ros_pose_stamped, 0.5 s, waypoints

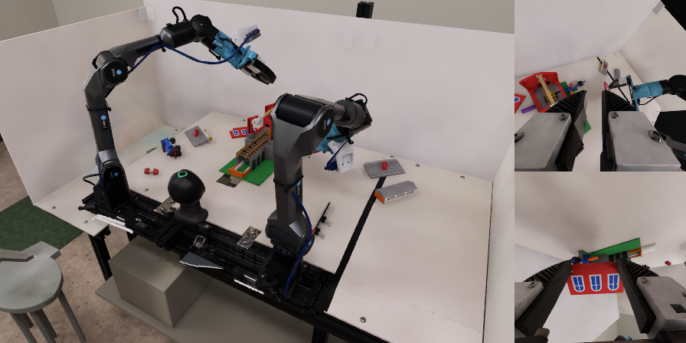R 335 -201 272, 37 53 -77, -85 53 -4, 78. L 374 -31 455, 43 -68 -60, -56 -72 41, 23. Camera -543 -509 840, 71 40 -57, 49 -87 0
right_pose: {position: {x: 0.3355, y: -0.2009, z: 0.2717}, orientation: {x: -0.460, y: 0.819, z: 0.150, w: 0.308}}
right_gripper: {position: 0.0783}
left_pose: {position: {x: 0.3742, y: -0.0308, z: 0.4547}, orientation: {x: 0.870, y: -0.204, z: 0.323, w: 0.312}}
left_gripper: {position: 0.0231}

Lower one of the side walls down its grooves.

right_pose: {position: {x: 0.3628, y: -0.1580, z: 0.3293}, orientation: {x: -0.436, y: 0.783, z: 0.156, w: 0.416}}
right_gripper: {position: 0.0371}
left_pose: {position: {x: 0.3750, y: -0.0308, z: 0.4592}, orientation: {x: 0.866, y: -0.201, z: 0.328, w: 0.318}}
left_gripper: {position: 0.0219}
